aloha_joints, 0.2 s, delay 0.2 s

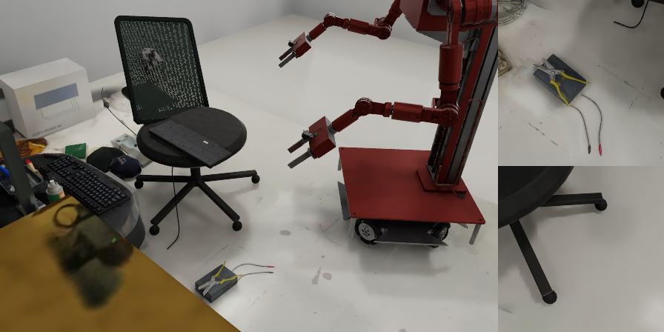R joints 112 -78 -85 -77 18 54 -9, 602 -399 684, 73 2 -68, 0 -100 -2, 94. L joints -80 -87 104 -99 17 43 -22, 552 408 636, 74 2 -67, 1 -100 -2, 94. Torso joints 600. Base. Head 0 50. Camera 606 1731 1497, 6 -82 -56, -100 -8 0
[-1.395, -1.523, 1.823, -1.737, 0.301, 0.758, -0.390, 1.00, 1.949, -1.361, -1.483, -1.350, 0.306, 0.935, -0.159, 1.00, 0.600, 0.000, 0.000, 0.000, 0.000, 0.878]

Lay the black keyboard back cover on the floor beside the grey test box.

[-1.395, -1.523, 1.823, -1.737, 0.301, 0.758, -0.390, 1.00, 1.949, -1.361, -1.483, -1.350, 0.306, 0.935, -0.159, 1.00, 0.600, 0.017, -0.011, -0.040, 0.000, 0.878]
